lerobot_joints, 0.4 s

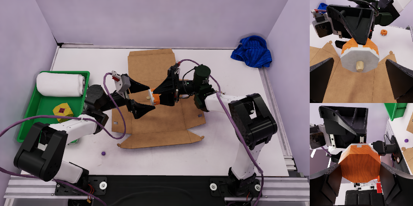R joints 24 106 56 48 -69 90, 299 10 214, -4 100 0, -4 -1 -100, 62. L joints -24 82 34 58 51 -11, 289 38 220, 27 -96 10, -96 -27 7, 93. Camera -178 9 943, 52 1 -85, 1 -100 0
{"right_j1.pos": 24.0, "right_j2.pos": 106.4, "right_j3.pos": 56.3, "right_j4.pos": 48.3, "right_j5.pos": -69.1, "right_j6.pos": 90.4, "right_grip.pos": 66, "left_j1.pos": -23.6, "left_j2.pos": 82.4, "left_j3.pos": 33.6, "left_j4.pos": 57.7, "left_j5.pos": 51.1, "left_j6.pos": -11.3, "left_grip.pos": 99}

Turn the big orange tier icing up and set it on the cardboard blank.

{"right_j1.pos": 24.1, "right_j2.pos": 106.0, "right_j3.pos": 56.4, "right_j4.pos": 48.9, "right_j5.pos": -68.1, "right_j6.pos": 90.7, "right_grip.pos": 23, "left_j1.pos": -24.8, "left_j2.pos": 83.7, "left_j3.pos": 34.7, "left_j4.pos": 57.6, "left_j5.pos": 49.7, "left_j6.pos": -10.3, "left_grip.pos": 99}
